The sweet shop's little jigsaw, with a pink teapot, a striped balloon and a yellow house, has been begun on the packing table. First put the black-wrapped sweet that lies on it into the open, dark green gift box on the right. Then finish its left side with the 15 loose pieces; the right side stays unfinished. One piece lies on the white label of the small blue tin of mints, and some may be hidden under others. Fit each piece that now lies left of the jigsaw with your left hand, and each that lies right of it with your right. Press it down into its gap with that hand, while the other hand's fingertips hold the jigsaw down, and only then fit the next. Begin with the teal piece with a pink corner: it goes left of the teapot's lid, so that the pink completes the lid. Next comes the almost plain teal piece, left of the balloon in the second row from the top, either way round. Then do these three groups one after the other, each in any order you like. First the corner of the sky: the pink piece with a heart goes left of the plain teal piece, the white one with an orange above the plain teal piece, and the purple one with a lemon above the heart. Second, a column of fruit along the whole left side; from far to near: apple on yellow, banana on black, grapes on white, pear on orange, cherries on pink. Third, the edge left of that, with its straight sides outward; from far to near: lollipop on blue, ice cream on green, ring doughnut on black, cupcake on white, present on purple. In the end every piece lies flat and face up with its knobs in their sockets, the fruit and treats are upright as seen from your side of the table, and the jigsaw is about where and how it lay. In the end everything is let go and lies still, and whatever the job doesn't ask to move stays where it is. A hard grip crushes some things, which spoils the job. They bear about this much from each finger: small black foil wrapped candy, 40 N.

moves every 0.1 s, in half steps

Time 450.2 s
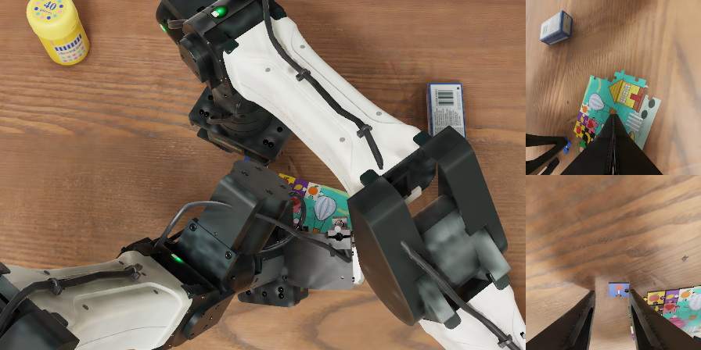C567 R485712347499600500588501452036 L502708320551576541501547412000

R508524493495500497500 L498526495492500507500
R507514495497500498500 L496530495490500506500
R509514492495500497500 L496530495492500507500
R509516492495500497500 L498526496493500505500
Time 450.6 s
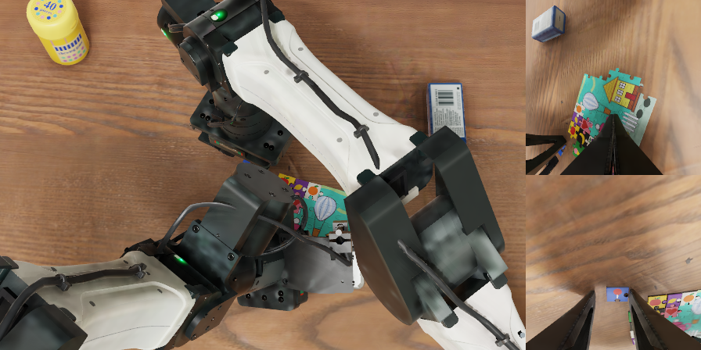C567 R485713347500600500588500452036 L502710319550577540500546411000

R509516492495500497500 L498522499493500505500
R509516492495500497500 L498518499494500503500
R509516492495500497500 L500516500494500503500
R509516492495500497500 L500516500494500503500
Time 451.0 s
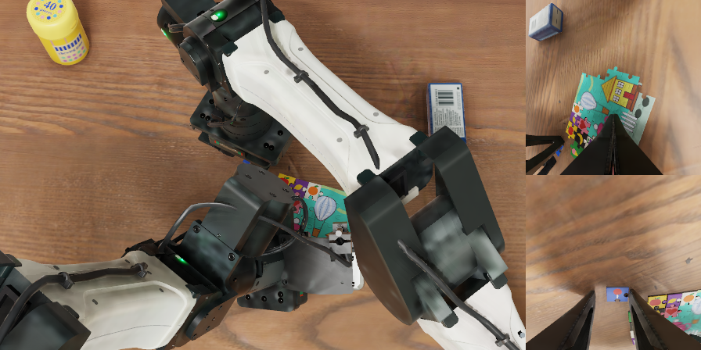C567 R485713347500600500588500452036 L501711319549578539500545411000

R509514492495500497478 L500516500494500503500
R508512493495500497478 L502508501
R507512492495500497489 L502506501
R506512494494500499494 L502506501
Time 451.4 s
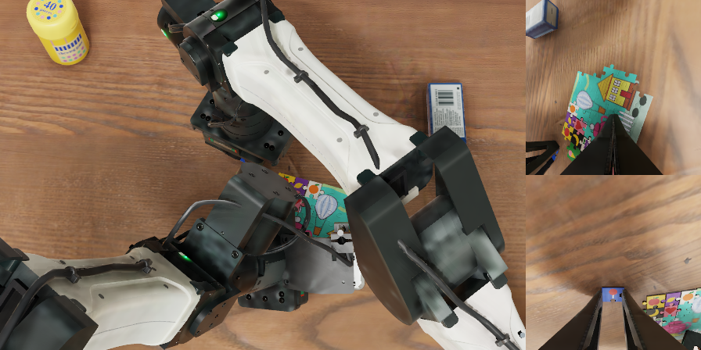C567 R485713347500600500588500452021 L502712319549579538499544410000

R506512494496500500494 L501506498
R505512496496500500494 L500504496
R507512492495500497504 L498506495
R506512494 L498506496
R505512496 L498504496
R505510496 L498504495
R500494500499500502500 L500504496
R497478505503500502500 L500504496
R496470507504500505500 L499504497
R495460509506500506500 L498504496
R493464508506500506500 L499504497
R495466509506500506500 L500504496
R496468507506500506500 L500504496
R496470507505500503500 L499504497
R498470503 L498504496
R496470507504500505500 L499504497
R496470507504500505500 L500504496
R496470507504500505500 L500504496
R496470507504500505500 L498504496
R494470506504500505500 L498504496
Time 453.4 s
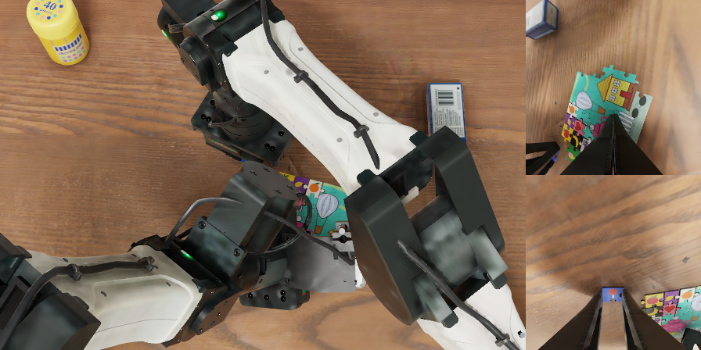C567 R486713347501600499588499452021 L502712319549579538499544410000

R493470508506500506500 L498504496
R495474509506500506500 L498504496
R496474507505500503500 L499504497
R498476503 L500504496
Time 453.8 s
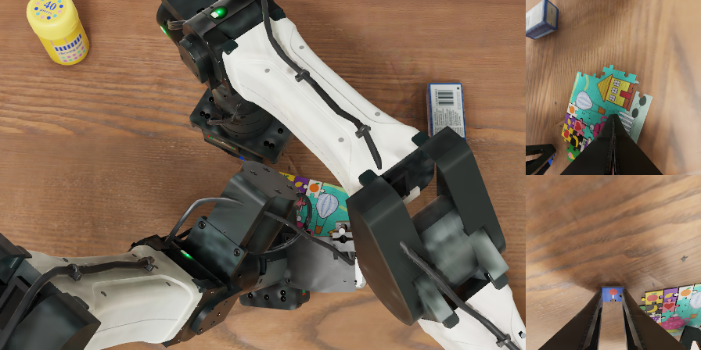C567 R485711347500600500588500452021 L502712319549579538499544410000

R497482505 L500504496
R498488503 L499504497
R499494502 L498504496
L498504496
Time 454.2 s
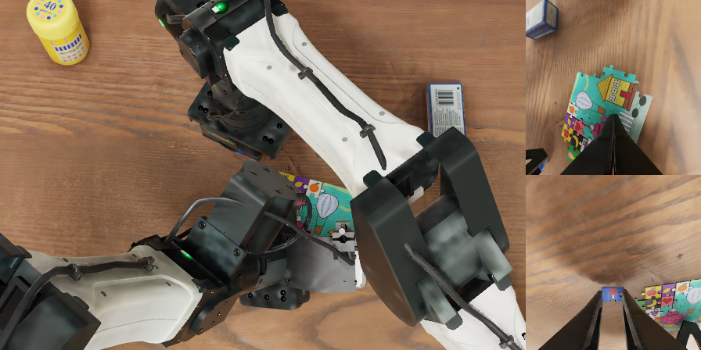C567 R485709348499600502588502452021 L502712319549579538499544410000

L498504496
L498504496
R508502482498490499500 L493512492496500502500
R517502466497480498500 L487522486494498506500
R521504459495480497500 L480530482492498509500
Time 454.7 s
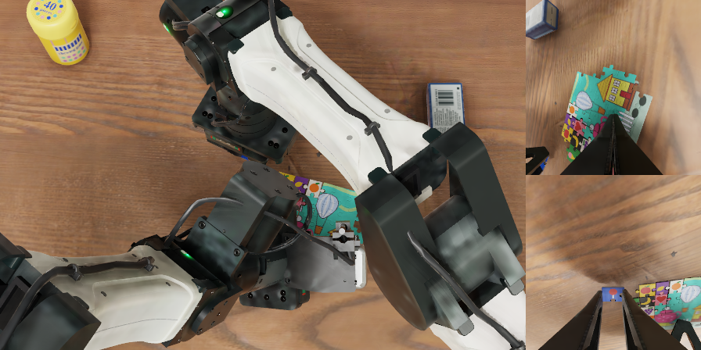C567 R486708345499600502589502455021 L502712319549579538499544410000

R516508463495482497500 L473538478489498512500
R509518473495488497500 L468544475488498514500
R506526478493490496500 L466550471487498515500
R504528481493494496500 L467548470487498515500
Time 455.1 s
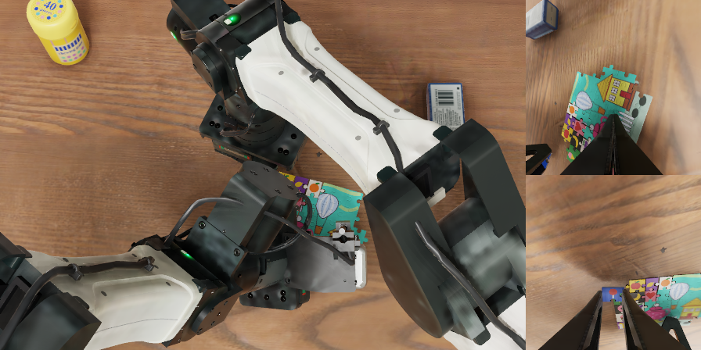C567 R488708343499600502591502458021 L502712319549579538499544410000

R503528483493494496500 L467548470487498515500
R504530481491496495500 L467548470487498515500
R503530483491496495500 L467548470487498515500
R501532482491496495500 L467548470487498515500
R500530484493496496500 L467548470487498515500
R500530484493496496500 L467548470487498515500
R501530482493496496500 L467548470487498515500
R501532482491496495500 L467548470487498515500
R503530483491496495500 L467548470487498515500
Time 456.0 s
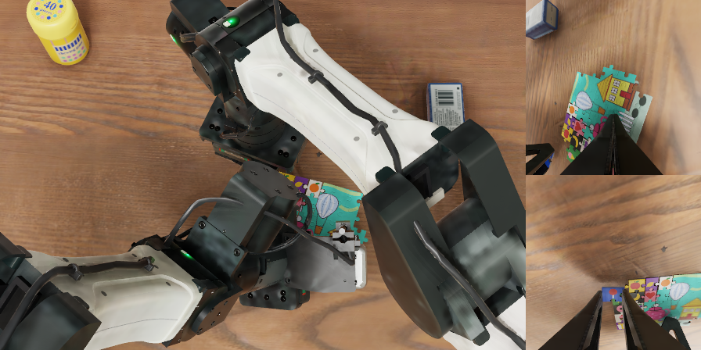C567 R488708343499600501591501459021 L502712319549579538499544410000

R502526488493496496500 L467548470487498515500
R503526490495498497500 L467548470487498515500
R504524493 L467548470487498515500
R504518493 L467548470487498515500
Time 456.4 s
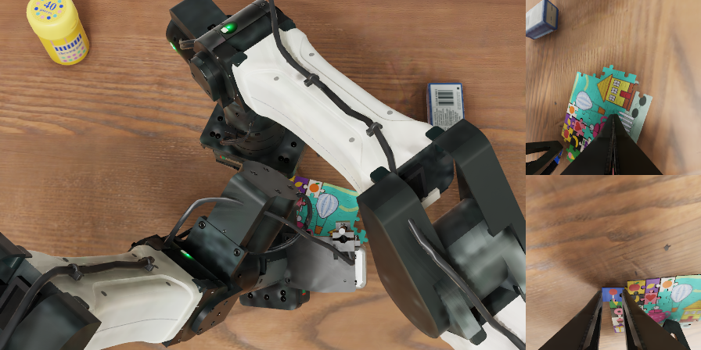C567 R488711341501600498592499460021 L502712319549579538499544410000

R501508498 L467548470487498515500
L467548470487498515500
L467548470487498515500
L467548470487498515500
R503500499498488499500 L467548470487498515500
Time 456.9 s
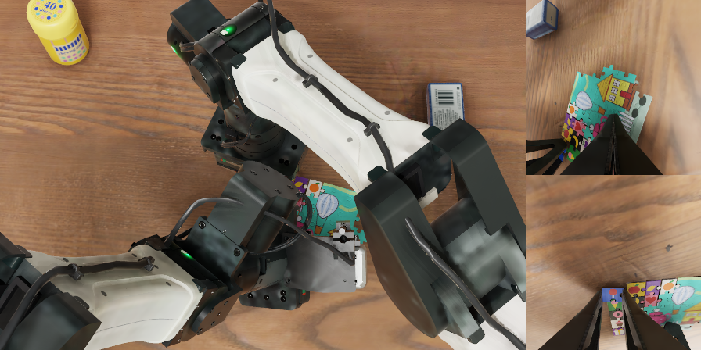C567 R488712341501600498592498461021 L502712319549579538499544410000

R507500495498478496500 L467548470487498515500
R505500498499480497500 L467548470487498515500
R504498500499486497500 L467548470487498515500
R504498500501492498500 L467548470487498515500
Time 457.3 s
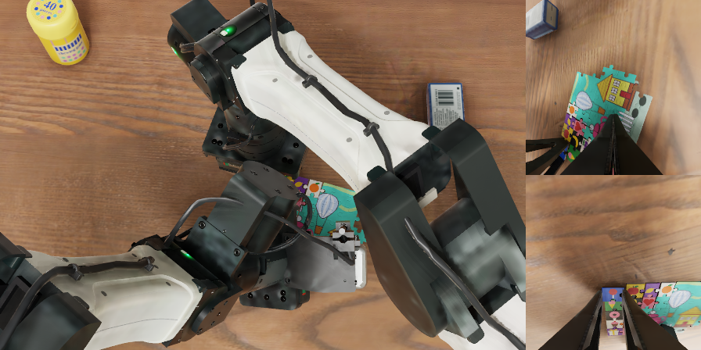C567 R489712340502600497595498469021 L502712319549579538499544410000

L467548470487498515500
L467548470487498515500
R503496502 L467548470487498515500
R503496502 L467548470487498515500
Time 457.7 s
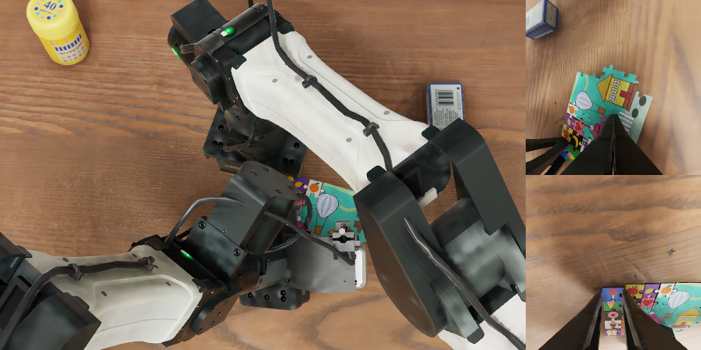C567 R489712340502600497595497470021 L502712319549579538499544410000

R502496504 L466548471487498515500
R503498502 L467548470487498515500
R503496502 L467548470487498515500
R502498501 L467548470487498515500
R502498501 L467548470487498515500
R502498501 L467548470487498515500
R502498501 L467548470487498515500
L467548470487498515500
L467548470487498515500
L467548470487498515500
L467548470487498515500
L467548470487498515500
L467548470487498515500
L467548470487498515500
L467548470487498515500
R498500499499502502500 L467548470487498515500
L467548470487498515500
L466548471487498515500
L466548471487498515500
L467548470487498515500
L467548470487498515500
L467548470487498515500
L467548470487498515500
L467548470487498515500
R498500499 L467548470487498515500
R500500500500502500500 L467548470487498515500
L467548470487498515500
